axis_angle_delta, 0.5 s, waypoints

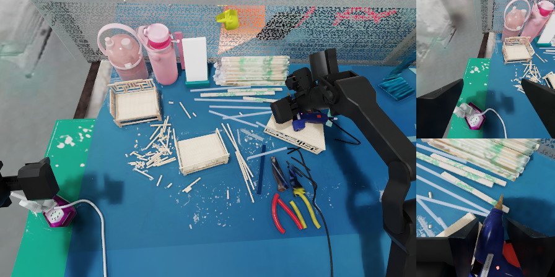R 553 -253 62, 40 16 -90, 37 -93 0, 38. L 350 368 258, 73 2 -69, 3 -100 0, 86. Camera 200 19 720, 37 -2 -93, -6 -100 0

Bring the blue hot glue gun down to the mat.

right position: 0.0 0.0 0.0; rotation: -0.33 0.91 0.24 0.1; gripper: 0.0
left position: 0.0 0.0 0.0
